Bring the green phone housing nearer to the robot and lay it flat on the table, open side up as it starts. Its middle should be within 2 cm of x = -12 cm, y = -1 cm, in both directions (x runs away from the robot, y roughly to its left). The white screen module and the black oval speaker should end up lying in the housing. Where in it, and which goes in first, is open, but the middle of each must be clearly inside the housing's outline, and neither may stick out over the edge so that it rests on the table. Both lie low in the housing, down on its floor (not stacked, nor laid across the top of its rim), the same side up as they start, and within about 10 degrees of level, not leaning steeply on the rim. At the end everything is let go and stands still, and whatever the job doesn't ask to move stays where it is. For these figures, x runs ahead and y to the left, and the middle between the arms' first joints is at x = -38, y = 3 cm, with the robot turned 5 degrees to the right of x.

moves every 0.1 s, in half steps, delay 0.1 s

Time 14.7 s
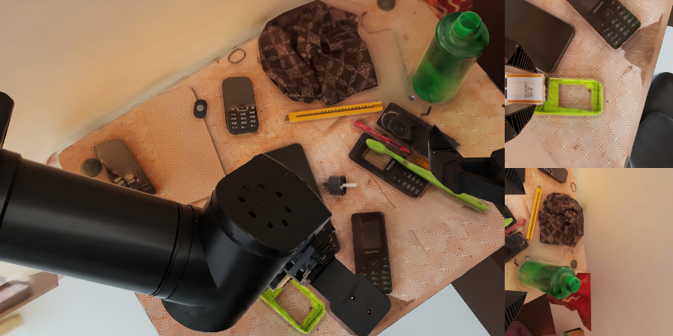C571 R558657322473557577594497535094e605647211 L509700283500600501433500426034e439595273

L536520452
L515510480
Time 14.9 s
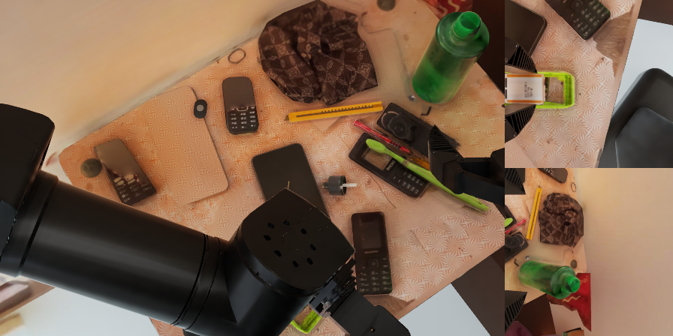C571 R558657322473557577594497535094e605647211 L513702277500600500432500426033e442600273

L505504489
hold
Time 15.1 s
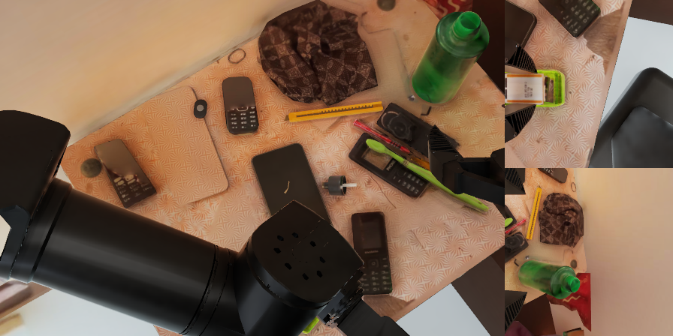C571 R558657322473557577594497535094e605647211 L514703275500600500432500427033e443601273

hold
L500508500
L498516500
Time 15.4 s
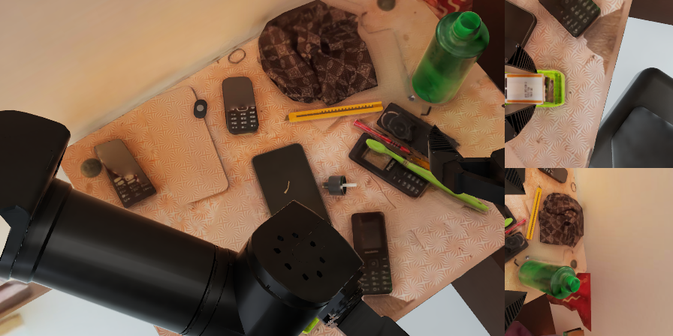C571 R558657322473557577594497535094e605647211 L514704275500600500432500427033e443602273

L498522500
L500522500
